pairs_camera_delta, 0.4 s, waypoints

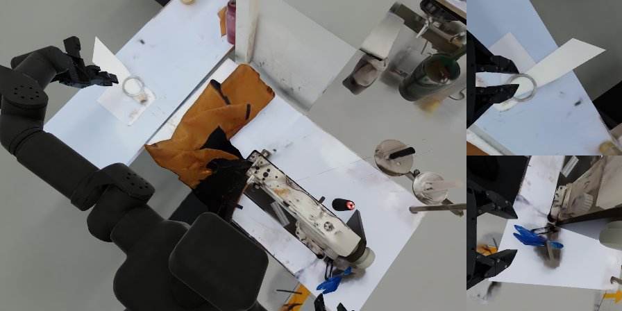R 351 524 915, 19 -21 96, 90 42 -9, 68. L -505 -310 1071, 17 -13 98, 95 -25 -20, 25. Camera 1076, 0 -19 -98

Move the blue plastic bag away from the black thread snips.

R: position x=-5 y=+2 z=+2 rotation rx=-0.5 ry=-0.6 rz=+0.4 grip=-1 | L: position x=+0 y=+0 z=+0 rotation rx=-0.1 ry=+0.0 rz=+0.0 grip=+1
